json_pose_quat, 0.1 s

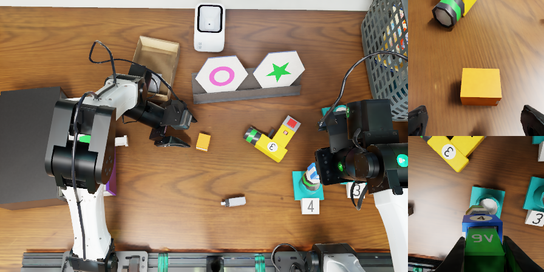R 207 -234 213, 26 3 -97, 18 -98 2, 27. L 331 60 48, -21 -81 -55, -97 24 1, 71. Camera 26 34 900, 33 -2 -94, 0 -100 2
{"right": {"position": [0.207, -0.234, 0.213], "rotation": [0.002, -0.987, -0.091, -0.131], "gripper": 0.027}, "left": {"position": [0.331, 0.060, 0.048], "rotation": [0.376, 0.545, -0.693, 0.286], "gripper": 0.071}}

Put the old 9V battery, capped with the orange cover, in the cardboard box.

{"right": {"position": [0.205, -0.242, 0.201], "rotation": [-0.004, -0.985, -0.090, -0.145], "gripper": 0.000}, "left": {"rotation": [0.376, 0.545, -0.693, 0.287], "gripper": 0.072}}
